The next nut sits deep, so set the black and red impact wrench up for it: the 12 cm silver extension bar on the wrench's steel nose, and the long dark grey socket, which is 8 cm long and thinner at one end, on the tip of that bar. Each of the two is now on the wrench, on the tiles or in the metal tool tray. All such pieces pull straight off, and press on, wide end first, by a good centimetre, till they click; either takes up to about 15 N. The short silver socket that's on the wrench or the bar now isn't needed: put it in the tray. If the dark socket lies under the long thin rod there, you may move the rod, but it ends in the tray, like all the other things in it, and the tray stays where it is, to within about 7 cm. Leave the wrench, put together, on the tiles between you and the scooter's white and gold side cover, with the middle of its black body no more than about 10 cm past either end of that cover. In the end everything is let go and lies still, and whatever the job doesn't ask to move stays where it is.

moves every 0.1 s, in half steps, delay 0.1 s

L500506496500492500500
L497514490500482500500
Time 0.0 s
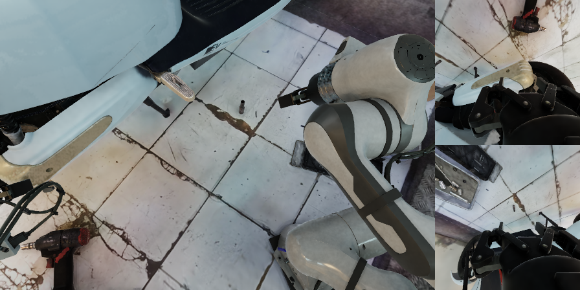C566 R549646350483589541406498465089e588599207 L383645287485589544406500466089e448600152

L496524483499468497500
L494530476499456497500
L494534472500448500500
L496536468500444500500
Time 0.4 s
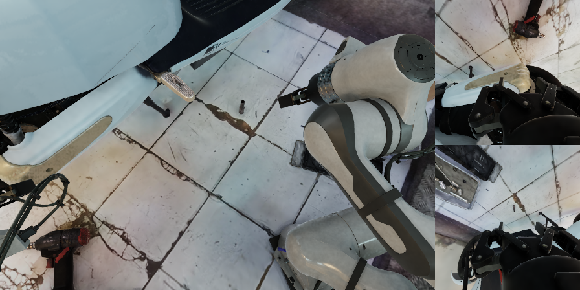C566 R549646350483589541406498465089e588599207 L383649285481590539411501454089e452600154

L496536468503442499500
L496536466503442499500
L495536465503442499500
L496536466503442499500
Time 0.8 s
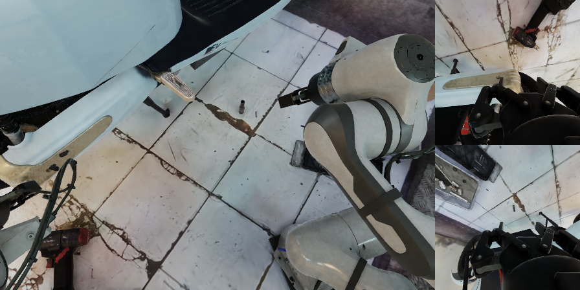C566 R549646350483589541406498465089e588599207 L382655281472591531427501431089e460602157

L496536466503442499500
L497536464503442499500
L498536462501442498500
L498536462501442498500
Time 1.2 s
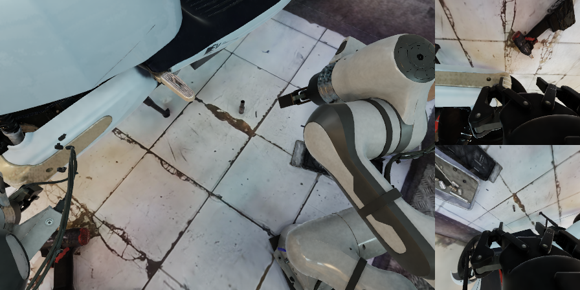C566 R549646350483589541406498465089e588599207 L381661277465591522449502414089e468604161

L498536462501440498500
L496534462501440498500
L496534462499440497500
L497534464499442497500
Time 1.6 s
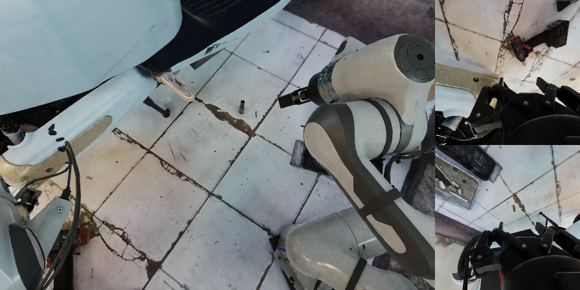C566 R549646350483589541406498465089e588599207 L381667272462592511475502403089e474605166

L498536467499442497500
L497538469499442497500
L497540469499442497500
L499540470498442495500
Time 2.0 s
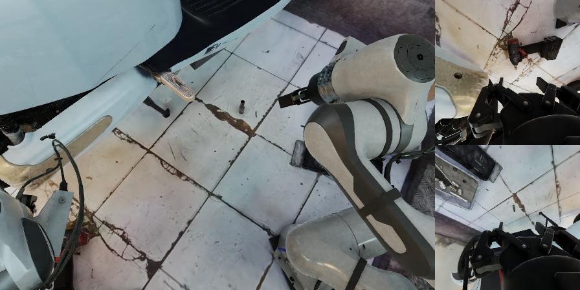C566 R549646350483589541406498465089e588599207 L380673267461592500502501400089e478605172

L499540471500442496500
L500540472500442496500
L500540474501442496500
L500540474501442496500
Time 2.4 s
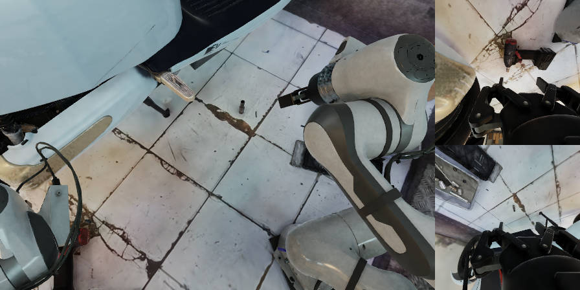C566 R549646350483589541406498465089e588599207 L379679263464593490530501405089e481603179

L500540474501442496500
L500540472501440496500
L502540473501440496500e514486568
L502540475503442497500e512488567
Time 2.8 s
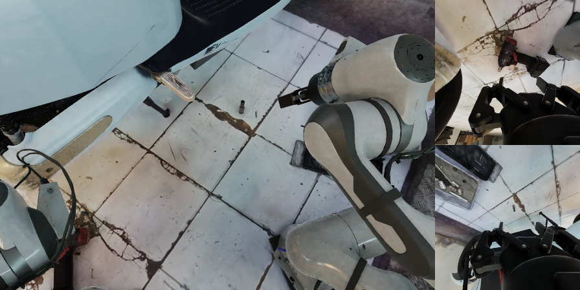C566 R549646350483589541406498465089e588599207 L379685258470594482555502417089e483601187

L500540474503442499500
L500538472503442499500
L500540472501442498500
L502540475501442496500
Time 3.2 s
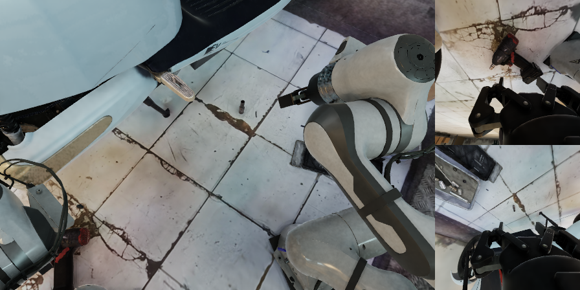C566 R549646350483589541406498465089e588599207 L379691254476594476576503435089e484599195

L502540475501442496500
L501542477503442497500
L501542477503442497500
L498542478503442499500
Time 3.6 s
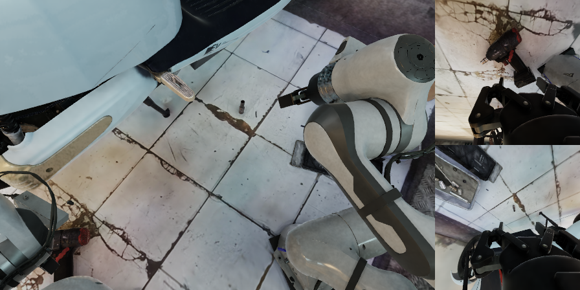C566 R549646350483589541406498465089e588599207 L379697249486595472591502459089e483596204

L496542479503442499500e480480572
L495542481503444499500e477480573
L491544479504444501500
L490544481504444501500
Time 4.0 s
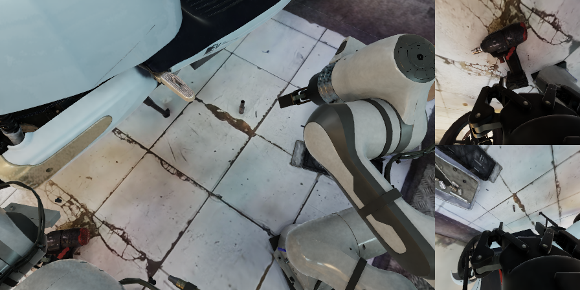C566 R549646350483589541406498465089e588599207 L379703245496595471599500486089e480593212

L490554483504448501500
L492560488504456501500
L493560491502464501500
L495552496502472501500
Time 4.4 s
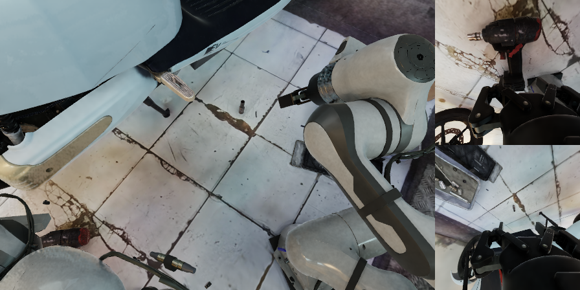C566 R549646350483589541406498465089e588599207 L379710241503596472599500510089e475590221

L496544500501482503500
L496538505501488503500e463484533
L496532505501492503500e471488529
L494528504500494504500
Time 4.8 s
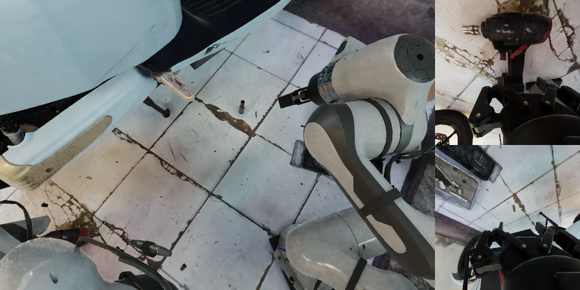C566 R549646350483589541406498465089e588599207 L379716241507596473598498519089e468586225

L490524503500496504500
L492524503500496504500
L493526501500496504500
L493522501
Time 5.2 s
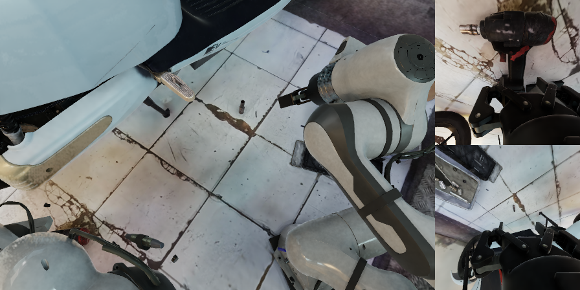C566 R549646350483589541406498465089e588599207 L379719241507596473598499520089e465585228

L495516502
L494510504e493502517
L492506503e500504515
L490504503
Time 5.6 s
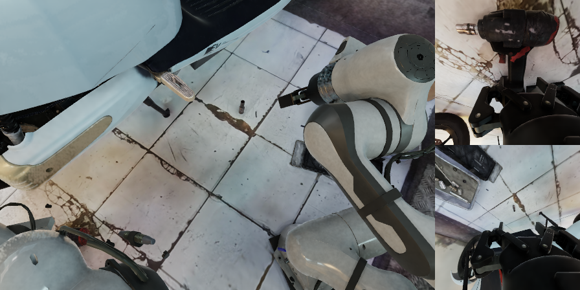C566 R549646350483589541406498465089e588599207 L379721241507596473598498520089e463584229

L488502502
L490500503
L495498502
L497498501
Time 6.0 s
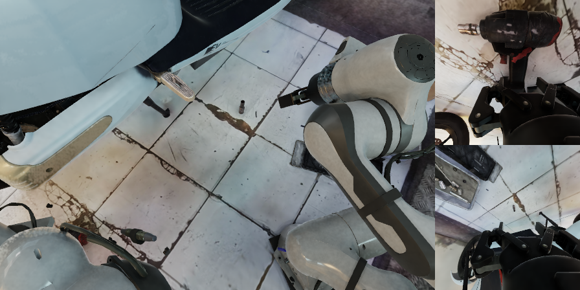C566 R549646350483589541406498465089e588599207 L378721241506596473598500521089e463584230

hold
hold
hold
hold
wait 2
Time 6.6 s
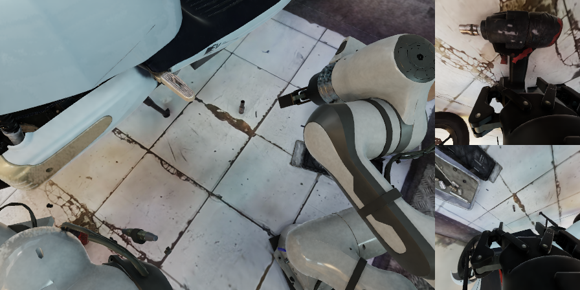C566 R549646350483589541406498465089e588599207 L378721241506596473598500521089e463584230

hold
hold
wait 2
L502522505
L501544509
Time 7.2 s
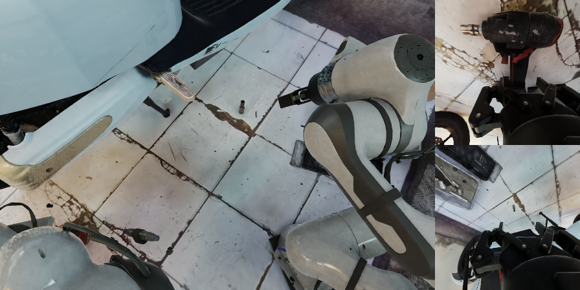C566 R549646350483589541406498465089e588599207 L378721241505596473598501521089e463584231

L501566513
L505582515502498494500
L510576517506498491500
L511566522506498490500
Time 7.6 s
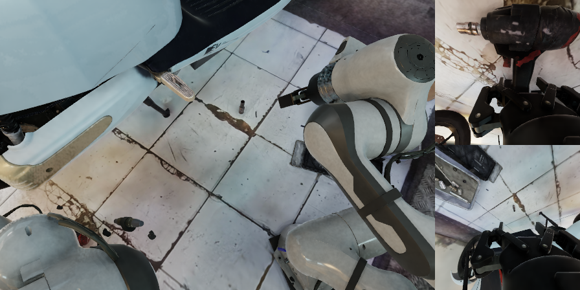C566 R549646350483589541406498465089e588599207 L376728240502595470598505521089e455582236

L511546526508500490500
L509530525507500492500e427484505
L508516523509500495500e457490500
L504508517
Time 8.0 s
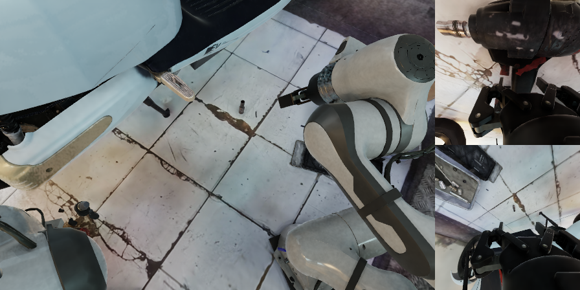C566 R549646350483589541406498465089e588599207 L377735241506596471597501522089e441579239

L501504513504502500460
L500504511504502500460
L500504511504502500460
L501504509504502500460
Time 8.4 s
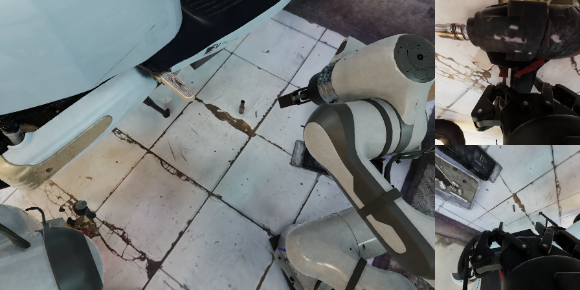C566 R549646350483589541406498465089e588599207 L377735242505596471598501522070e440579240

L501504507503500499460
L499502504503500499460
L499502504503500499460
L499502504503500499460
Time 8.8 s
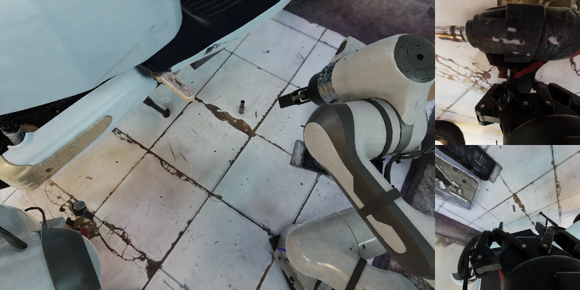C566 R549646350483589541406498465089e588599207 L378735242506596472598501522057e440579239

L499502504
L499502504
L499502504
L499502504
L499494504
L499486504
L499478504
L499472504
L496470500
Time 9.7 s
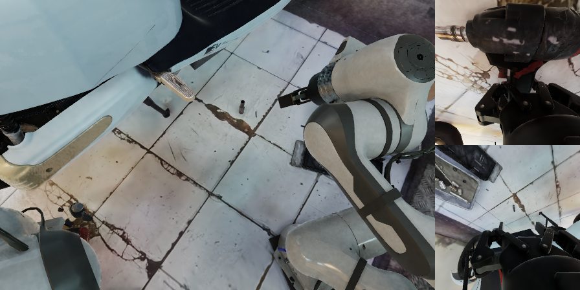C566 R549646350483589541406498465089e588599207 L379735243507596474597499523057e440578238

L489468500
L482464497496506505490e579522502
L479460494496506505490e589528504
L475452492495506507490
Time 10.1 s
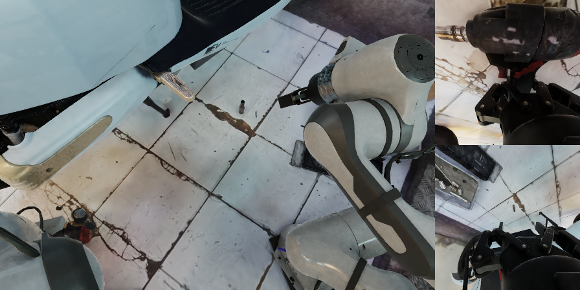C566 R549646350483589541406498465089e588599207 L381734244510596475597496524057e442578236

L471446493494506509490
L469438496494506509490
L470432499496506509490
L472426500496506509490
